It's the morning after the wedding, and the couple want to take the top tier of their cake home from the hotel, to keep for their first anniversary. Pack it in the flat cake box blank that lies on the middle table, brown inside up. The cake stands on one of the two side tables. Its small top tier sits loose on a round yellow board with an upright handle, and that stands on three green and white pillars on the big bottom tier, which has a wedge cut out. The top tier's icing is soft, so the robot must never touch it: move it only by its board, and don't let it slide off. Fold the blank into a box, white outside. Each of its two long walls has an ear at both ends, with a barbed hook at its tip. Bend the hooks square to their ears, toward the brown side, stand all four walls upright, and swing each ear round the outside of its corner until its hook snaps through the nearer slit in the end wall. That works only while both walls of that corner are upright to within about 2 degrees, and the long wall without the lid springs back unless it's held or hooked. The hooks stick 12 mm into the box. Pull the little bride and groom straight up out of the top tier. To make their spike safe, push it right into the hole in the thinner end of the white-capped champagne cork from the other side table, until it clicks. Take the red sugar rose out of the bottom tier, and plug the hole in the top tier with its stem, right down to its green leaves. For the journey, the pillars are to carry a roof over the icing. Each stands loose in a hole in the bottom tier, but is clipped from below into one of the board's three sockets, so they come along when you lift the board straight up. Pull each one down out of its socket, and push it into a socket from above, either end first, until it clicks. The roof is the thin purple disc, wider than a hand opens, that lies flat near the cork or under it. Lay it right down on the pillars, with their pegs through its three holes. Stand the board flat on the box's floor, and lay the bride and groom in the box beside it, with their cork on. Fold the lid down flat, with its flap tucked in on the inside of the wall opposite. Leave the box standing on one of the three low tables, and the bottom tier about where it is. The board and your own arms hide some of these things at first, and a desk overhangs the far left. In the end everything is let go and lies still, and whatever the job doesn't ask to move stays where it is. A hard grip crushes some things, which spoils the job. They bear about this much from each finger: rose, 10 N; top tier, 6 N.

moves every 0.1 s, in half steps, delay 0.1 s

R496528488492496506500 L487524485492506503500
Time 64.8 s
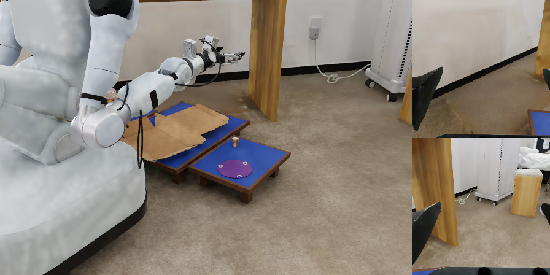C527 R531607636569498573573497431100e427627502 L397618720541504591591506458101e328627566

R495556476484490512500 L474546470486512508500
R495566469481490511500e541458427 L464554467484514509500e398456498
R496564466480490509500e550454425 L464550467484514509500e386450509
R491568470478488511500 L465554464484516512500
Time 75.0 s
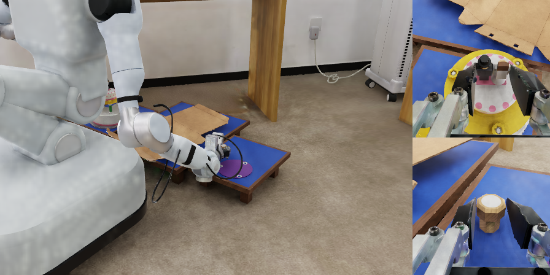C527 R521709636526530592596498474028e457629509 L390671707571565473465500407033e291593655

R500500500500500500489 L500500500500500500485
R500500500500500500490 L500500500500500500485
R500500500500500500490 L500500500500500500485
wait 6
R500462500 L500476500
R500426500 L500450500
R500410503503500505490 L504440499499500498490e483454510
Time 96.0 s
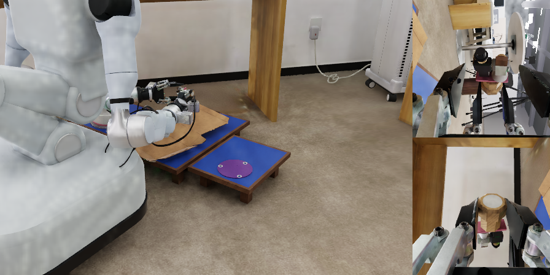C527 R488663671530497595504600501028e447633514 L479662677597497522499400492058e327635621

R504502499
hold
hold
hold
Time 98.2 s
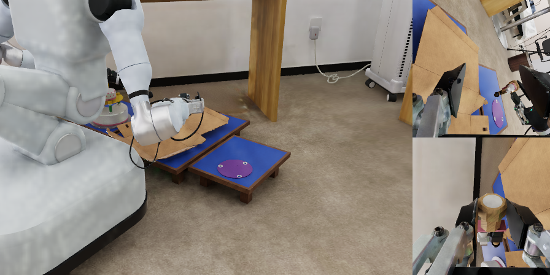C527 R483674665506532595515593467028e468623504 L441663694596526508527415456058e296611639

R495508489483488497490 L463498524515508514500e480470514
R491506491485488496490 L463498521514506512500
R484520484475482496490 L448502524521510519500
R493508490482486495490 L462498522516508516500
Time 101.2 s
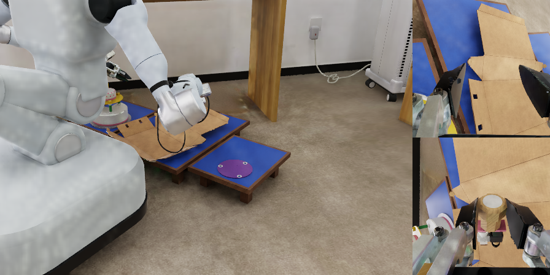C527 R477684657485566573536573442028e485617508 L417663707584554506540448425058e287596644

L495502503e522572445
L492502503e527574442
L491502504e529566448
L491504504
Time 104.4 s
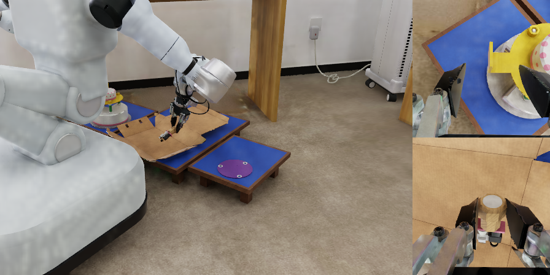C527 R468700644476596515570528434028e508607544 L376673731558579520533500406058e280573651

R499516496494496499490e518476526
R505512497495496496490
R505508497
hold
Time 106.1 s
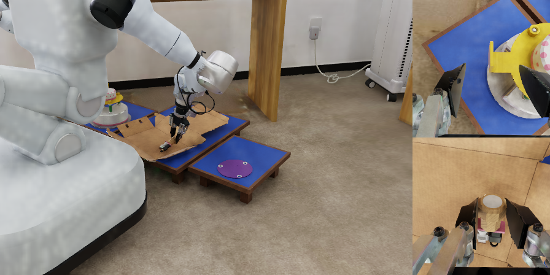C527 R467712643476596511572525435028e511603551 L376673731558579520533500406058e280573651

R504502499
hold
hold
hold
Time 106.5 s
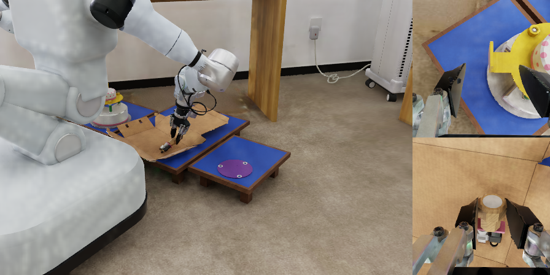C527 R468713643476596511572526435028e511602552 L376673731558579520533500406058e280573651

R500500500500500500523
R500500500500500500523
R500500500500500500517
hold
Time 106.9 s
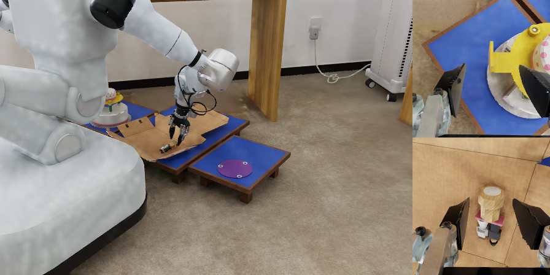C527 R468713643476596511572526435050e511602552 L376673731558579520533500406058e280573651

hold
hold
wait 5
R503472498 L511528505500500500474
R508444497 L521554509500500500474
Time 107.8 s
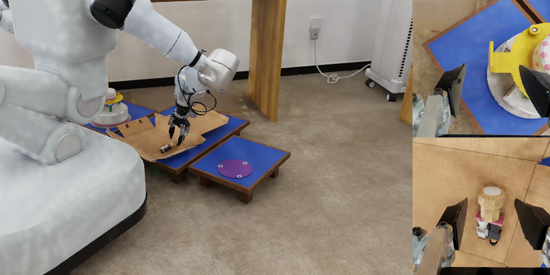C527 R468712642476596510572525435051e512601551 L377675732557579520532500405051e282577651

R506438508509492499500 L530558508499498498472
R497452517517486500500 L530544515502498499485
R485470518521478502500e519468489 L520520511502500499481
R485478520524474503500e520466493 L506506505500500500486
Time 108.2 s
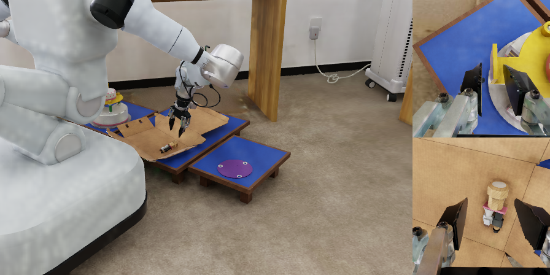C527 R467701646474595518577532445051e515597548 L382685732558579520533500406020e286587651

R485484518524472500500 L499498506500500500480
R484486519524474500500 L500500500500500500487
R478484518524474503500 L500484500500500500495
R480486517524472503500e517468503 L500468500
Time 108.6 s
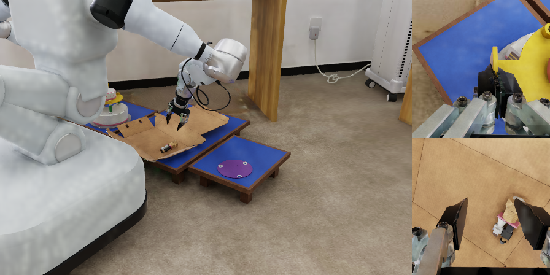C527 R464697651469590531586541469051e518592546 L382685733557579520533499406004e286587651

R482488515524472503496e519464509 L502444503
R488488518524474500500 L505434504
R489488520524474500500 L520438493502508499497
R485488520526474502500 L535446480502514499497
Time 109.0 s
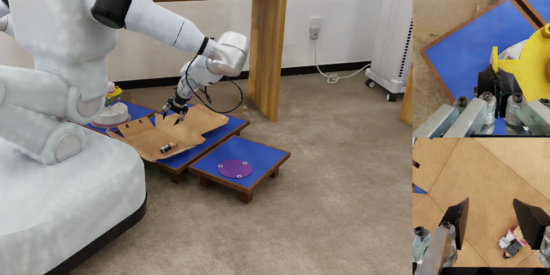C527 R459694656460583539589545495047e520588547 L382674733557580519532500405004e284582652

R489488520523478501500e510478517 L555464466500522497497
R490490517518480502500e511476522 L564478462502526499497
R493492515514482500500 L556488465499522498497
R492492516517482500500 L559486466499522498497
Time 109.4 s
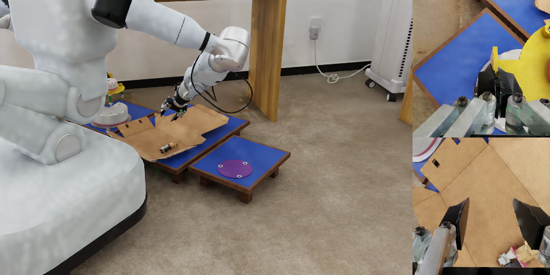C527 R456691659453576544588546515047e521586549 L393670725560580509516499401004e286583655

R487490516520480501500 L562486466502526499497
R490492514516484501500 L559486466500524497497
R489492515516484501500 L559486466500522497497
R488490518518480502500 L562488463500524497497
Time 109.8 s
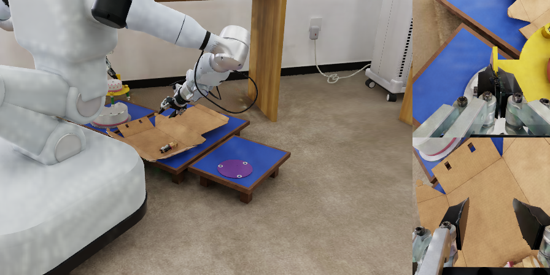C527 R454688662446570547584543533047e521585552 L403669718560580500500500400004e291587658

R489492515516482501500 L556488465500522497497
R493492517517484500495 L556486468500524497497e531512527
R488488518520482501495 L561486465500526500497e538514529
R489492515516484501500 L556488468500522500497
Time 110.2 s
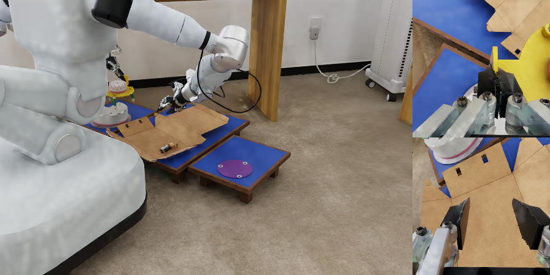C527 R451686665439563548578538550043e520586555 L414667710559580489482500402004e297592662

R490492517516482501500 L556488468500522497497
R488490518518480502500 L558490464500526497497
R491492519517484500500 L555488466499522498497
R488490518520480501500 L530490486500510500497
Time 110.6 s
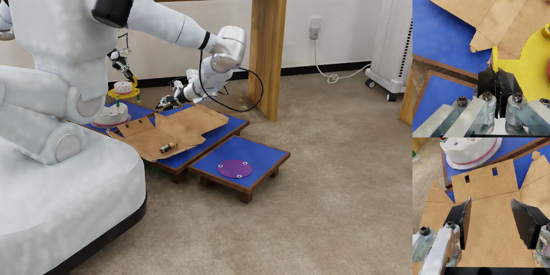C527 R448684668432556547571532563043e519588560 L425666702557579479466499406004e304595666

R483486522524474503500 L508494501
R485486528526474502500
R486488529524474500500
R485486528526474502496
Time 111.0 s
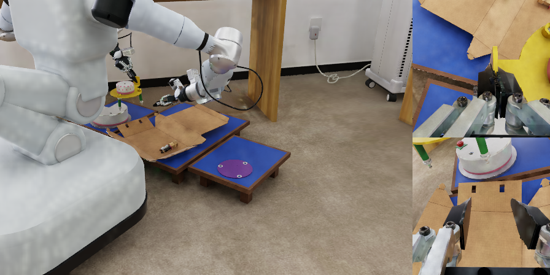C527 R444680672422547542556520581043e516591567 L426666702557580479466500406004e307596668

R485484530527474500496e472526544
R484486529526476502500
R479486529522478504500
R477494523517484500500
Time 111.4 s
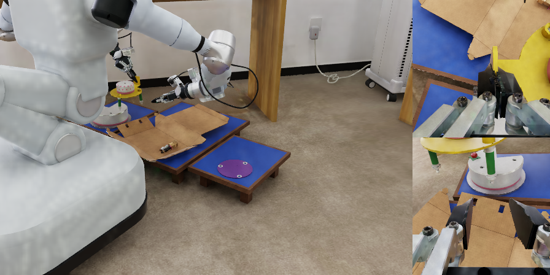C527 R440676676415539534539505592039e511594575 L426665702557579479466500406004e307596668

R478496521513490501500
R480494514508492501500
R482498513
R481498508
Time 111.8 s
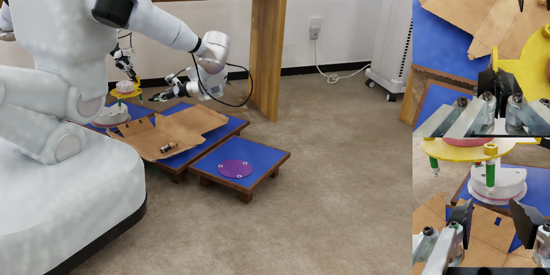C527 R437676679413537532534499594039e507596580 L426665702557579479466500406004e307596668

R483498507
R483498504503498500500
R482498505
R485500506
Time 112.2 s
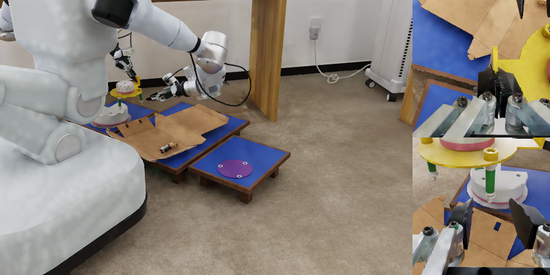C527 R434675680413537532533498594039e506597581 L426665702557579479466500406004e307596668

R491500504e493512500
R496502501e493510497
hold
hold
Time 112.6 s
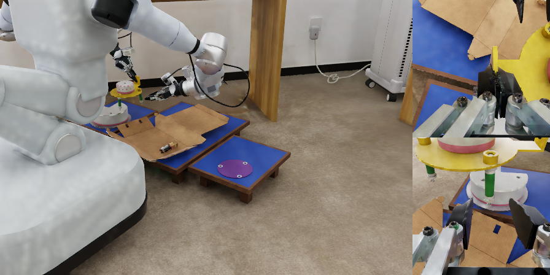C527 R433676681413537532533498594039e506598582 L426665702557579479466500406004e307596668

hold
hold
R476500507501500502487
R460502513500500500487
R460502509500498500491
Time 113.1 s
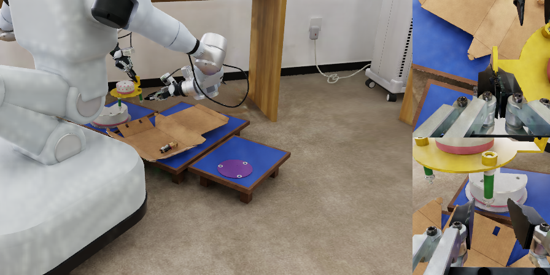C527 R430676682413537532534498594029e505598582 L426665702557579479466500406004e307596668

R467502506500498500492
R473504507500500500494
R479502505
R490502500498498501489
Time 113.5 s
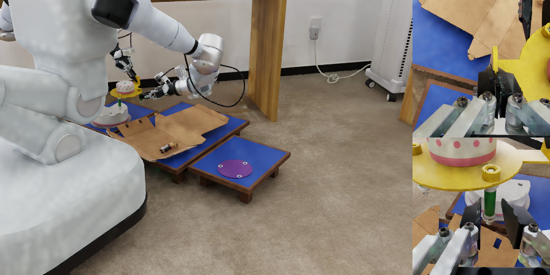C527 R425676684412536532533497594022e503599584 L426665702557579479466500406004e307596668

R499502498500500500489
R500502500500500500492
hold
hold
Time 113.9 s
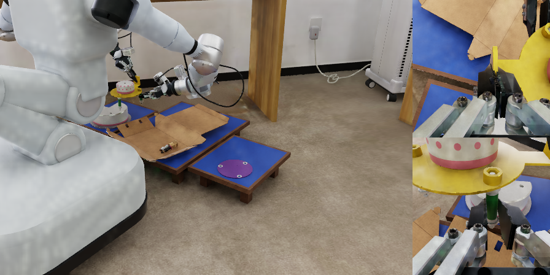C527 R424676684412536531533498594012e503599585 L426665702557579479466500406004e307596668

hold
R499502498500500500489
R499502498500500500489
R500502500500500500490
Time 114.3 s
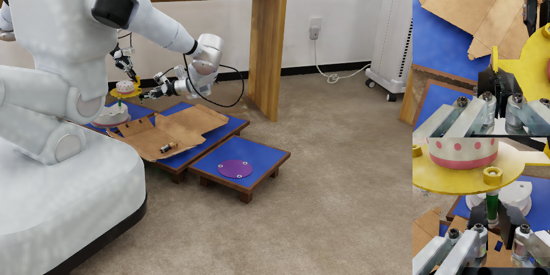C527 R424676684412536531533498594012e503599585 L426665702557579479466500406004e307596668

R500502500499500498490
R499502498499500498490
R499508498
R500512500
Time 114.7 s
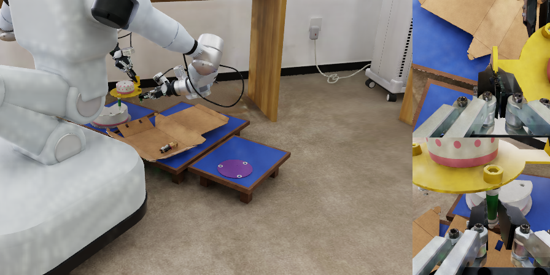C527 R424676684412537531533498594012e502600585 L426665702557579479466499406004e307596668

R500516500
R500516500
R500516500
R500514500e486518498
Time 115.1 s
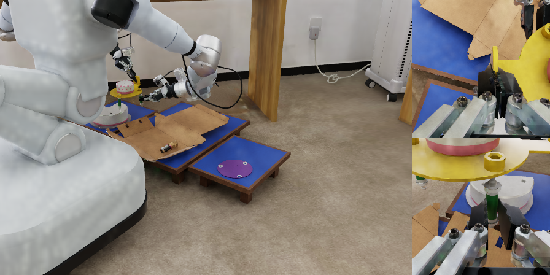C527 R424680683412537531533498594012e501601585 L426665702557579479466500406004e307596668

R500510500e489516495
R499500506
R501498504
R501496504
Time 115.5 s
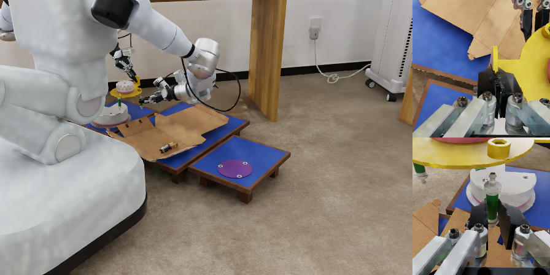C527 R424681683412537531532498595012e500603585 L426665702557579479466500406004e307596668

R501498504
R500496503
R500496503
hold
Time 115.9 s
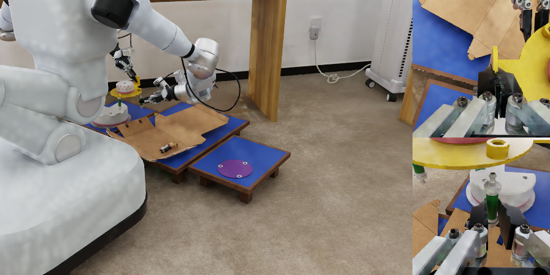C527 R424681683412537531532498595012e499603585 L426665702557579479466500406004e307596668

hold
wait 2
R528500505
R554498511
R546460514502502503490
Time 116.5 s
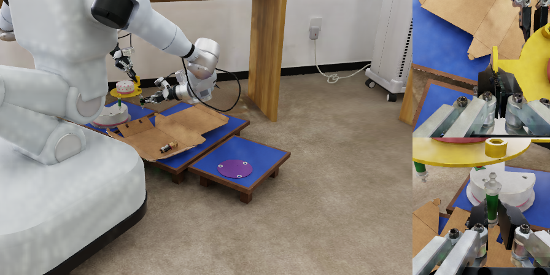C527 R429681683412537530532499595012e501602585 L426665702557579479466500406004e307596668

R524422513505502507490
R506398505504500509490
R501392502504498509490e535480466
R490408500506498508490e525488470
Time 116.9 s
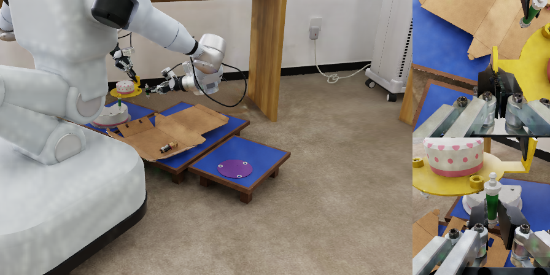C527 R432665685411532531533499594012e505598582 L426665702557579479466500406004e307596668

R480422499506500508490
R474462494
R478484496
R480498497
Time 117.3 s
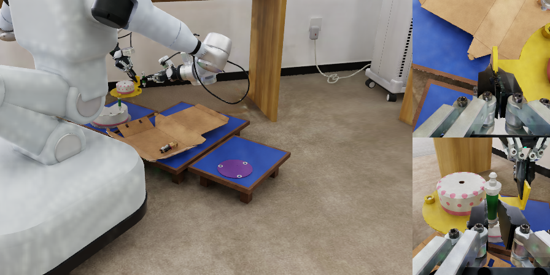C527 R428655685410528533533497594012e508597578 L426665702557579479466500406004e307596668

R482502495
R484504494
R483502493
R484502494
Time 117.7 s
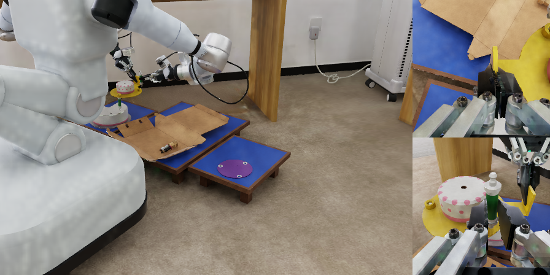C527 R425655685410528533533497594012e508597578 L426665702557579479466500406004e307596668

R489502495
R495504496
R496504498
R497502495
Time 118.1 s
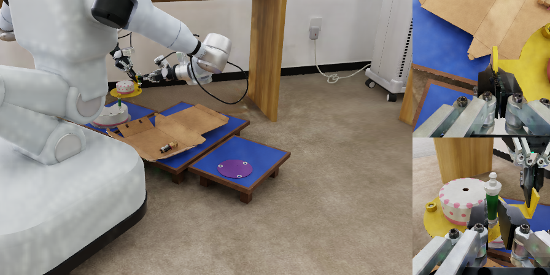C527 R424655684410528532533498594012e508597578 L426665702557579479466500406004e307596668

R498500497
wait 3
R500504500
R499508498
R497508500
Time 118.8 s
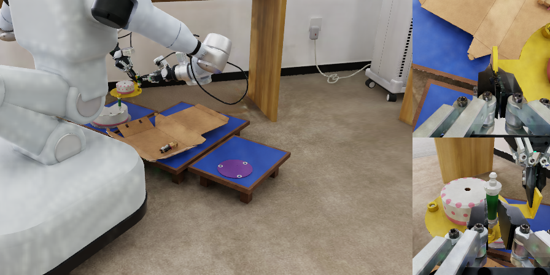C527 R424656684410528532533498594012e508598578 L426665702557579479466500406004e307596668

R497506500
R498506501
R498506501
R497504500
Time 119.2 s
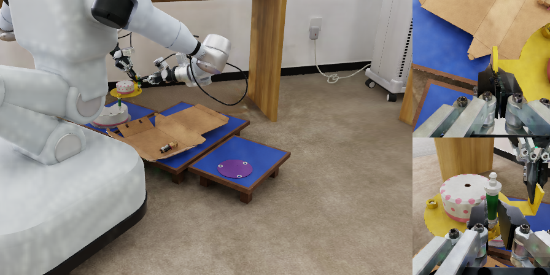C527 R424657684410528532533498594012e507598578 L426665702557579479466500406004e307596668

R497504500
R497508500
R497510500
R499508498
